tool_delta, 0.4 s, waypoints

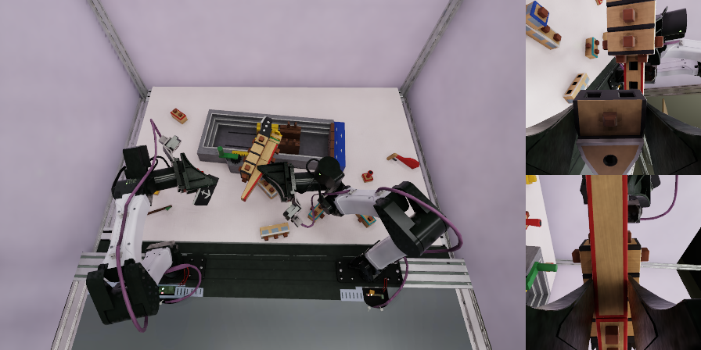R -16 714 400, -100 -5 -7, 6 -98 -18, 31. L -163 716 370, 91 22 35, 33 -89 -30, 63. Camera 935, -1 88 48, 100 2 0

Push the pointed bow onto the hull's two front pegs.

R500497501501500502469 L463518524475490474459
